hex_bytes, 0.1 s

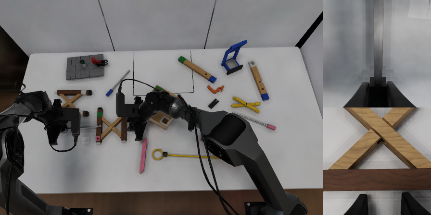R -136 842 325, -51 86 -3, -6 0 100, 29. L -378 825 305, -2 100 0, 8 0 -100, 14. Camera 861, -2 90 43, 100 2 0

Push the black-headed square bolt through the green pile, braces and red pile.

800800800800800800B307B17FE8038017EF808FFF
